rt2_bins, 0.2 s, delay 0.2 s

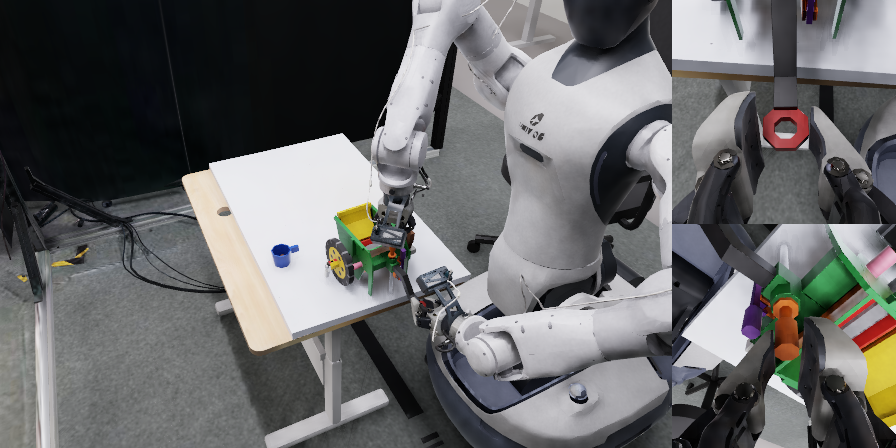R 381 -84 173, 2 5 -100, 70 -71 -2, 14. L 370 33 76, 8 -93 -37, -100 -9 0, 28. Camera 880 695 971, -32 -71 -63, -91 41 0

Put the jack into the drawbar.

0 128 128 128 127 130 46 255 128 128 128 128 128 128 255
